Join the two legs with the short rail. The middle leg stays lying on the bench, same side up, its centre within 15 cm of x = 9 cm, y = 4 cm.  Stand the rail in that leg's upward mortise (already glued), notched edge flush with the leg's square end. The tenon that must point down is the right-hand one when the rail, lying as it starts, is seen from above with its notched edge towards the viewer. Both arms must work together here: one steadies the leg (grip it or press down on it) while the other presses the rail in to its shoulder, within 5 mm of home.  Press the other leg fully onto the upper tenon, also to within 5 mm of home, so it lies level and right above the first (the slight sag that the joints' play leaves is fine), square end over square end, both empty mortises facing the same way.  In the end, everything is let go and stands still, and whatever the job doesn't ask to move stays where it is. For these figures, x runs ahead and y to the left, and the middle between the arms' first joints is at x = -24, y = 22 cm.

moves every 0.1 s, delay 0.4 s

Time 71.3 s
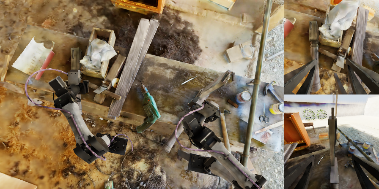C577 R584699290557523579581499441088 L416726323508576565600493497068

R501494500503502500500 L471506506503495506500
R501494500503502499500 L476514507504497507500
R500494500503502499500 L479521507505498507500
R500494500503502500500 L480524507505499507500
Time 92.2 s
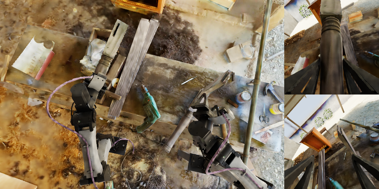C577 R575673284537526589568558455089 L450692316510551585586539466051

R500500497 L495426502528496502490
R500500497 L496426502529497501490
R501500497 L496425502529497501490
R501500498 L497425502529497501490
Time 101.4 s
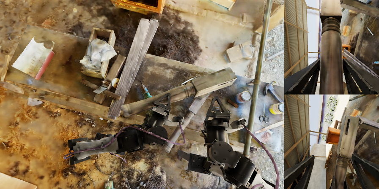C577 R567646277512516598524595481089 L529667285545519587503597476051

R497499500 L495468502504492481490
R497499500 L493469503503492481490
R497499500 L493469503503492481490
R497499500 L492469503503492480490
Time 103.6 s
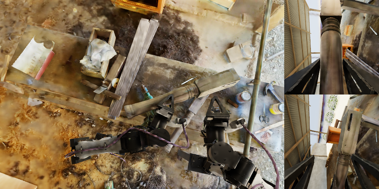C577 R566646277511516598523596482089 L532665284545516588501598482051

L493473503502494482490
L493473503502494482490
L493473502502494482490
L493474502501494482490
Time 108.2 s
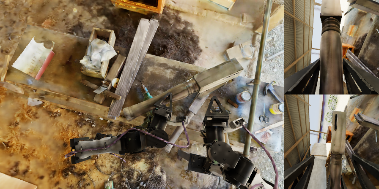C577 R566647278510516598524595482089 L530661285541509591515597483051

R501504530502500505500 L500491499501501496490
R503502527502500504500 L500491499501501496490
R500502526502500503500 L500491499501501496490
R498503524 L500491499501501496490
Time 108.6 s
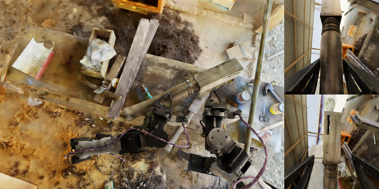C577 R569654286514519597522595478089 L530661285541509591515597483051

R499503524 L499493499
R500503522 L499495499
R499502517 L499496499
R500501515 L499497499
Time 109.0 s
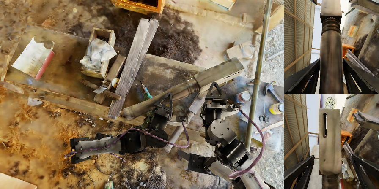C577 R570655293514518597519596479089 L530660285541508591517597484051

R500501514 L499497499
R501501515 L499497499
R501501515 L499497499
R501500515 L499497499
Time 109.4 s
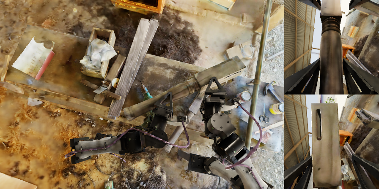C577 R570656298513518597519596480089 L531659285541507591519597484051

R502499512 L499497499
R502499510 L499497499
R502498507 L499497499
R501498507 L499497499
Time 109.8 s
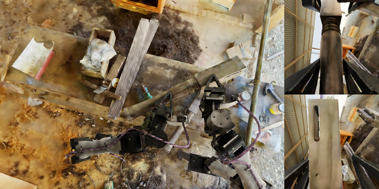C577 R570657300513518597519596480089 L531659285541507591519597484051

R502498506 L499497499
R502498506 L499498499
R502497506 L499497499
R502497506 L499498500
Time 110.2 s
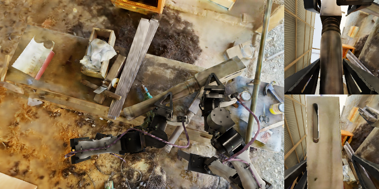C577 R570657302513518597519596480089 L531659285541507591518597484051

R502498506 L499498500
R502497506 L499498500
R502497506 L499498500
R502497506 L498498500
R502497506 L498498500
R502497506 L498498500
R502497504 L499498500
R502497502 L498498500
R502497500 L499498500
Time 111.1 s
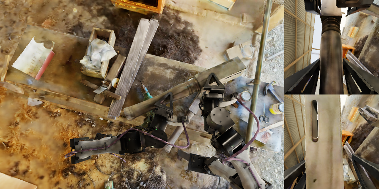C577 R570657302513518597519596479089 L531659285542507590518597484051

R501497500 L499498500
R501497500 L499498500
R501497500
R501497500
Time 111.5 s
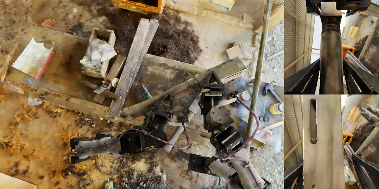C577 R570657303513518597518596480089 L531659285542507590518597484051

R502497500
R502498500
R502499500
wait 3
R503493498
R505487497
R505488496499500499460
R503495497499500499460
R501504498497499498460 L501502501
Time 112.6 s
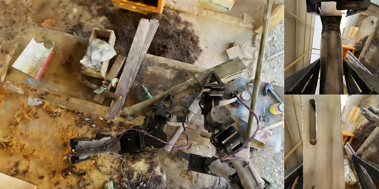C577 R571657303513518598518596480089 L531658285542507590518597484051

R500507499497499498460 L500502501
R500507499497499498460 L501502501
R500507499497500498460 L501502501
R502498497500500501490 L502511501499500506490
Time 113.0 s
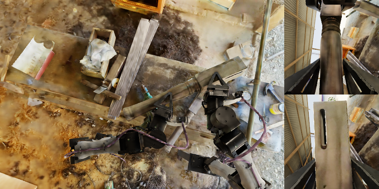C577 R572652303514515598517597483059 L530658285542507590519597484051

R503489495504500504490 L504520501499500511490
R504478493508500508490 L506530502498500516490
R506467491512500512490 L508540502498500522490
R506465490513500512490 L508542502498500523490
R507463490513500513490 L508544502498500524490
R507463490513500513490 L508544502498500524540
R507463490513500513490 L509544502498501524540
R506462490514500513490 L509544502498501525533
R506458490516500515490 L511552502497501529500
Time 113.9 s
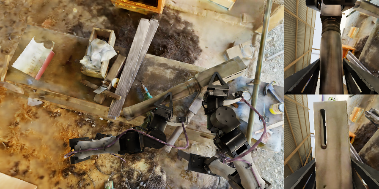C577 R572652303514515598517597483059 L530658285542507590519597484051

R506458490516500514490 L513555502497501530500
R507458490515501514490 L514556502497501530500
R507459489515501513490 L514557502497501531500
R507459489515501513490 L514557502497501531500
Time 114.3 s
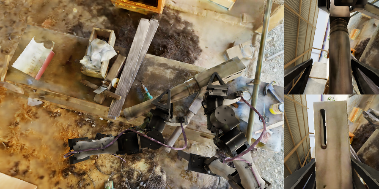C577 R572653303513517598518596481059 L529655284543504590524596485090

R507460489515501513490 L515558502497501532500
R507460490515501513490 L511557494497501532500
R507460490515501513490 L508556487497501532500
R507460489515501513490 L502555474497501532471
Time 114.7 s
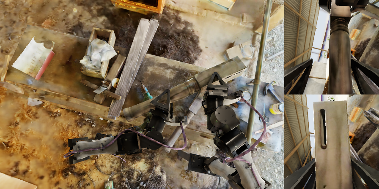C577 R572653303513517598517597481059 L529654284542503591526595484090

R507460489515501513490 L496556467498500533471
R508461489514501512490 L493556468499499533484
R508461489514501513490 L494570476498498530500
R508461489514501513490 L501573489500497533500
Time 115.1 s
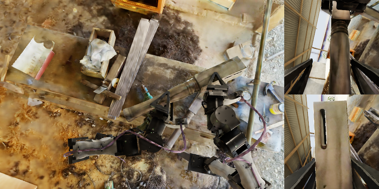C577 R572652303512516598516597482059 L528653280544504590527595483077

R507460489515501513490 L508574497502497536500
R507459490515501514490 L514571499504498539500
R508459490515501514490 L515582492502499536500
R507459490516501514490 L516581492503500536500
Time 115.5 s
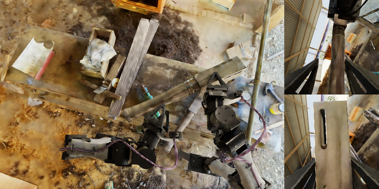C577 R572653303513517598518597481059 L523652271547504588534591477061

R507458490516501514490 L515576494503501537500
R507458490516501514490 L513566498505500537500
R507458490516501514490 L513575500503500533500
R507458490516501514490 L514576500503501533500
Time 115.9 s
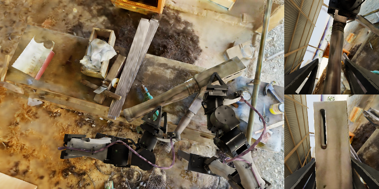C577 R572653303513517598518596481059 L522655270545506589538589475061

R507458490516501514490 L515573500504501535500
R507459490515501514490 L517578500502501531500
R507460490515501513490 L516575500503502531500
R507463490514501512490 L515573500503502533500
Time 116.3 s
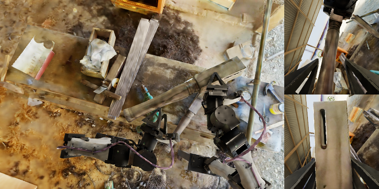C577 R572653303513517598518596481059 L522660269545507589539588474061

R505468492512501510490 L516578501502502530500
R504473494511501509490 L515574501502502530500
R503475496510501508490 L514573501503502533500
R503477496510501508490 L514568501503502534500
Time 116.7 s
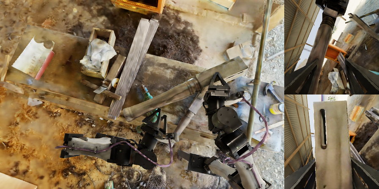C577 R572650302512514598514598484059 L523665269545507589542587472061

R503477496509501508490 L515580502501502530500
R503477496509501508490 L514581502502502532500
R503477496509501508490 L513577502503502534500
R503478497509501508490 L514581502501502530500
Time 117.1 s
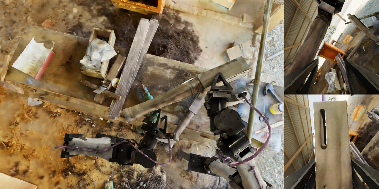C577 R573648301512513598513598486059 L524669269546506589546584471061

R503478497509501507490 L512577503502502530500
R502479497509501507490 L512576502502502533500
R502481497508501506490 L512582502501502530500
R502481497508500506490 L511578502501502530500
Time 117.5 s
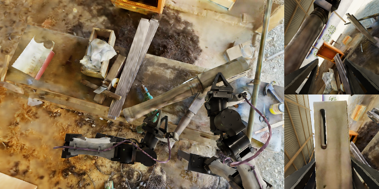C577 R573648301512512598512598486059 L525673269546506589549581469061

R502482497507500506490 L510578502502502533500
R502483497507500506490 L510571502503502534500
R502483497507500506490 L510583503501502530500
R501483497507500505490 L510584503501502532500
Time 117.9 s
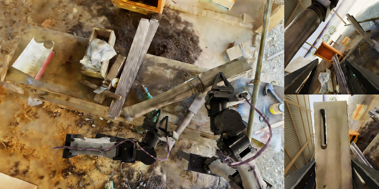C577 R573647301513511599511599487059 L526678270547505588554577467061

R501483497507500505490 L509580502502502534500
R502483497507500505490 L509583502501502530500
R501483497507500505490 L509581502501502531500
R501483497507500505490 L508581502502502534500
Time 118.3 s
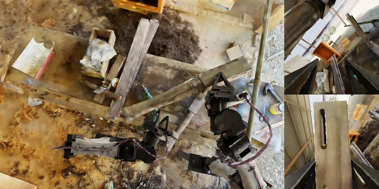C577 R573647301513511599511599488059 L526682270547505588558574466061

R502483497507500505490 L508585503501502531500
R502483497507500505490 L508583503501502532500
R502483497507500505490 L507582503502502534500
R501483497507500505490 L507572502502503535500
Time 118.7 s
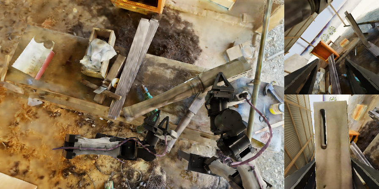C577 R573647301513511599511599488059 L527687270547504588561571464061

R501483497507500505490 L506573502502503535500
R502484497507500505490 L506575502503502537500
R502485497506500504490 L505575502503502538500
R501487497505500504490 L505574501503502539500
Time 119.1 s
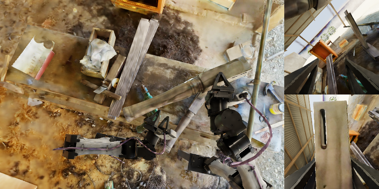C577 R573647301513511599510599488059 L528690271547504588564567463061

R501488497505500504490 L505573501503502539500
R501489498505500504490 L505573501503502540500
R501489498505500504490 L505573501504502540500
R501489498505500504490 L505573501504502540500
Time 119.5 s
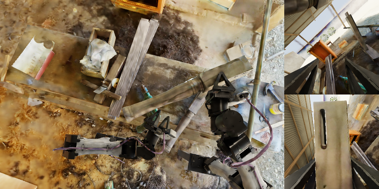C577 R573646301513509599509599490059 L528690271548503588566565462061

R501489498505500504490 L505573501504502540500
R501489498504500503490 L505574501504502541500
R501491498504500503490 L505574501504502541500
R500493499503500502490 L505574501504502541500
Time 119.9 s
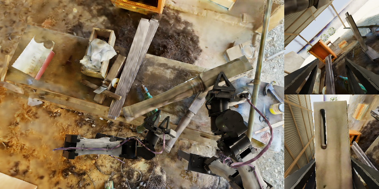C577 R573645301513509599509599490059 L528690271548503588567564462061

R500493499503500502490 L505574501504502541500
R500493499503500502490 L505574501504502541500
R500500500500500500490 L500500500500500500500
L500500500500500500500
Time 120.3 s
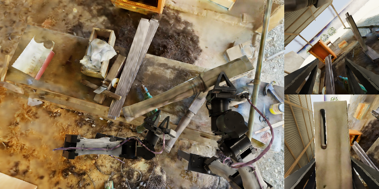C577 R573644301512508599508599491059 L528690271548503588567564462061

L497496500
L499510500500500508500
L502523500501500515500
L503527500501500517500
L503527500501500518500
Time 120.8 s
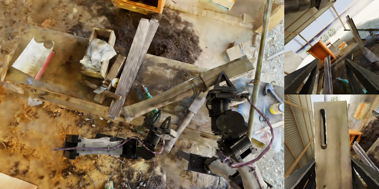C577 R573644301512508599508599491059 L529687271549499587571558461061

L503528500501500519500
L503528500501500519500
L503529500502500519500
L505534500501500520500
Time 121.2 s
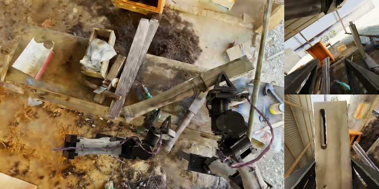C577 R573644301512508599508599491059 L528684271548497587575553460061

L512549501501500520500
L520572502499501521500
L525599504498501522500
L523619505497502524500
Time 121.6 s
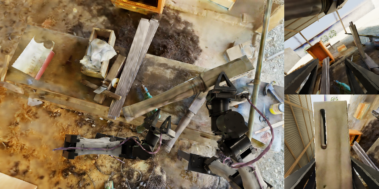C577 R573644301512508599508599491059 L528684271548496587576552460061

L515623505495503521500
L504615505494503518500
L494602505494503514500
L488586504495503513500
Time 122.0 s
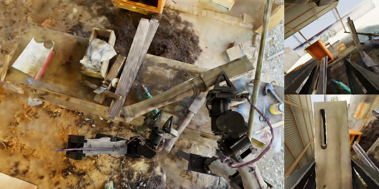C577 R573644301512508599508599491059 L534701272548500588573555460061

L487566503496502513500
L490547501497502513500
L492535500498501514500
L492536500499501517500
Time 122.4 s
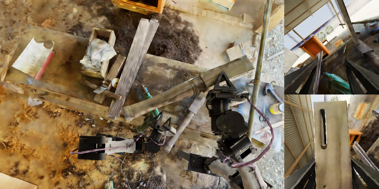C577 R573644301512508599508599491059 L535725273550506586570556455061

L491539501499501520500
L491540501500501521500
L490541501500500522500
L490541501500500522500
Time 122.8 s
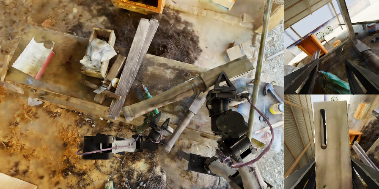C577 R573644301512508599508599491059 L535730274552505586573550453061

L490543501500500523500
L490543500500500524500
L490543500500500524500
L490543500500501524500
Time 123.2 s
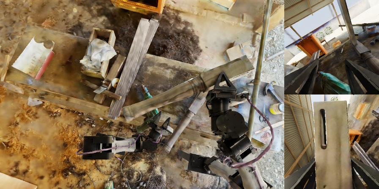C577 R573644301512508599508599491059 L535729274552504586574548453061

L491543500500501524500
L491543500500501524500
L490543501500500524500
L490543500500500524500
L490543500500500524500
L490543500500500524500
L491543500500501524500
L491543500500501524500
L491543500500501524500
L490543501500500524500
L490543501500500524500
L491540501500500523500
L492537500500500522500
L492537501500500522500
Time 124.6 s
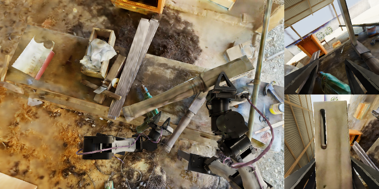C577 R573644301512508599508599491059 L534729274552504585574548453061

L492537501500500522500
L492537501500500521500
L492536500500500521500
L492536501500500521500
